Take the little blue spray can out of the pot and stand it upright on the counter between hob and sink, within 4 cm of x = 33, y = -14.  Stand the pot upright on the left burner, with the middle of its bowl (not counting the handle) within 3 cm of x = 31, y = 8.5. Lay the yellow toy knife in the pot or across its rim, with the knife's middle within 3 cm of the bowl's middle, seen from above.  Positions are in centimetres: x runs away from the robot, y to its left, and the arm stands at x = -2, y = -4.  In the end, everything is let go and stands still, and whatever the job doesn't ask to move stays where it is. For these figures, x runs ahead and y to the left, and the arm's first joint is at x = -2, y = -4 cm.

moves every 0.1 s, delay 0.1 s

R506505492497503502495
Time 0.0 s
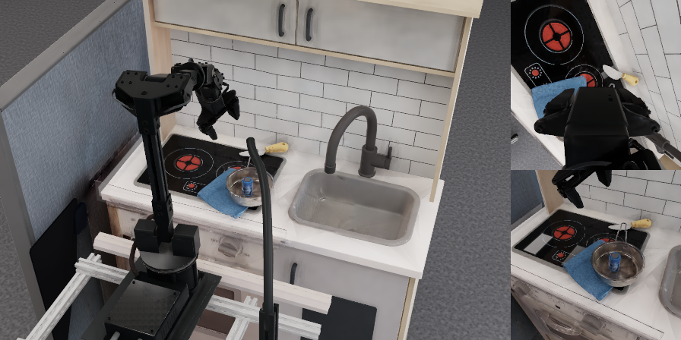C538 R480701539516592535429536439051

R510512483493505504495
R519520473486513509488
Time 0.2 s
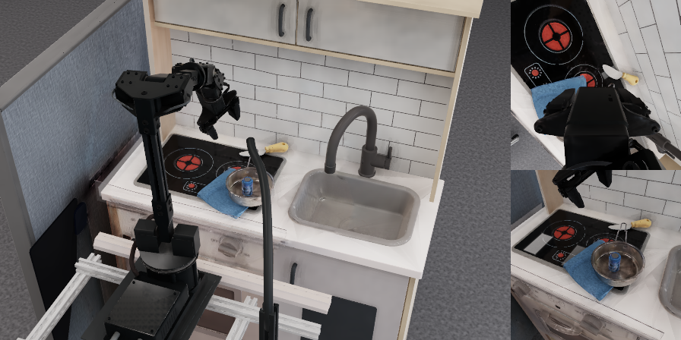C538 R481701539516592535428535440049

R525527462479519514491
R523529466480517513493
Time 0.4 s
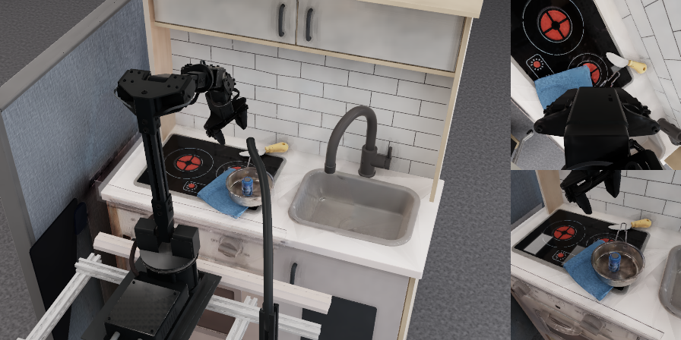C538 R485705534512596525420525445041

R519529473484514511500
R509525482488509507500
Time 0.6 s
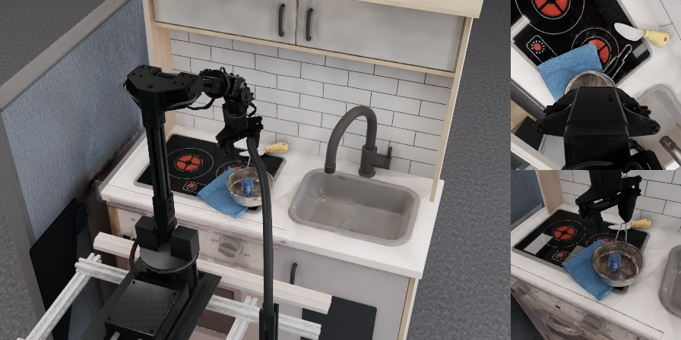C538 R490710527506599512412511453038

R505521488492506505500
R499512493495502503500
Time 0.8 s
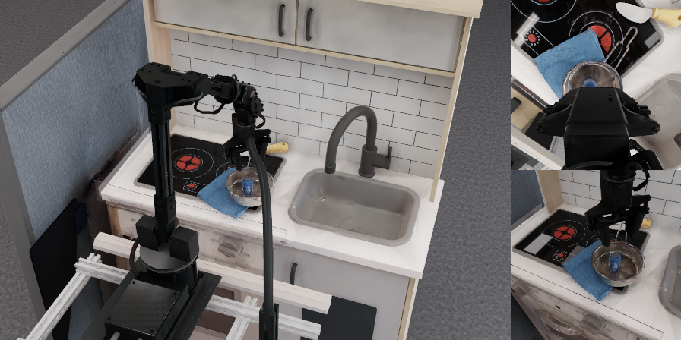C538 R492714525503600506410505458037

R498505496497501502500
R498502498
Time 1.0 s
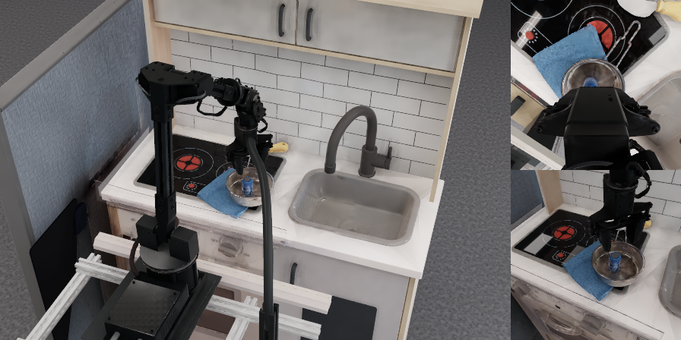C538 R493716524502600505409503459037

R497503498
R497502497
R497503497
R497502498
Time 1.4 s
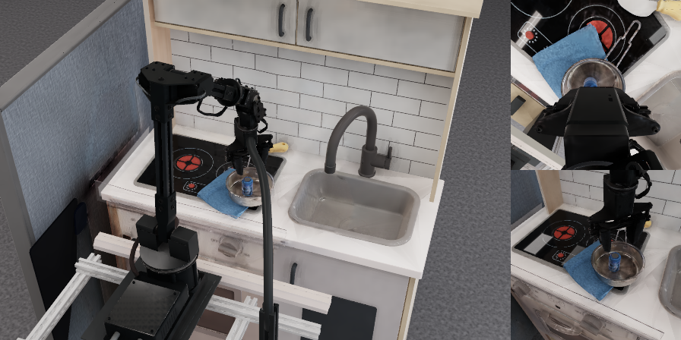C538 R493716524501600504409503459037

R498501499
hold
